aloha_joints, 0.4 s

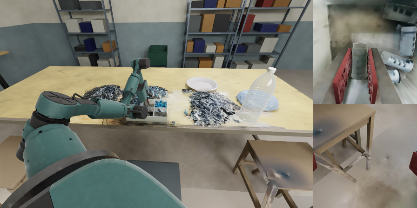R joints 118 -90 74 76 -9 -51 -158, 661 -410 -67, 81 -1 -58, -3 -100 -2, 86. L joints -140 -77 66 -68 -2 116 73, 556 629 29, 13 -17 -98, -75 -66 1, 14. Base. Head 47 36. Camera 88 43 574, 55 59 -59, 72 -69 -1
[-2.445, -1.343, 1.154, -1.185, -0.035, 2.020, 1.276, 0.16, 2.052, -1.562, 1.298, 1.325, -0.166, -0.882, -2.751, 1.00, 0.000, 0.000, 0.000, 0.820, 0.627]

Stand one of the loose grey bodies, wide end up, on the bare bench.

[-2.546, -1.375, 1.309, -1.312, 0.041, 2.185, 1.279, 0.10, 2.052, -1.562, 1.298, 1.325, -0.166, -0.882, -2.751, 1.00, 0.000, 0.000, 0.000, 0.818, 0.627]
